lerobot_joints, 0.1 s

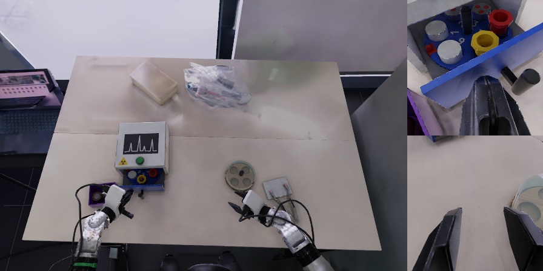R joints -14 -60 26 -18 48 17 27, 287 -90 60, 49 76 -43, 84 -55 -1, 38. L joints 7 68 8 -6 -52 22 -29, 304 266 55, 75 -39 -54, -45 -89 1, 0. Camera 78 15 985, 43 0 -90, 2 -100 0
{"right_j1.pos": -13.7, "right_j2.pos": -60.1, "right_j3.pos": 25.7, "right_j4.pos": -17.8, "right_j5.pos": 47.9, "right_j6.pos": 17.3, "right_j7.pos": 26.7, "right_grip.pos": 47, "left_j1.pos": 6.7, "left_j2.pos": 67.7, "left_j3.pos": 8.3, "left_j4.pos": -5.8, "left_j5.pos": -52.2, "left_j6.pos": 22.4, "left_j7.pos": -28.9, "left_grip.pos": 0}

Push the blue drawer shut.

{"right_j1.pos": -13.7, "right_j2.pos": -60.1, "right_j3.pos": 25.7, "right_j4.pos": -17.8, "right_j5.pos": 47.9, "right_j6.pos": 17.3, "right_j7.pos": 26.7, "right_grip.pos": 46, "left_j1.pos": -3.5, "left_j2.pos": 67.6, "left_j3.pos": 2.3, "left_j4.pos": 1.0, "left_j5.pos": -50.4, "left_j6.pos": 24.2, "left_j7.pos": -30.6, "left_grip.pos": 0}
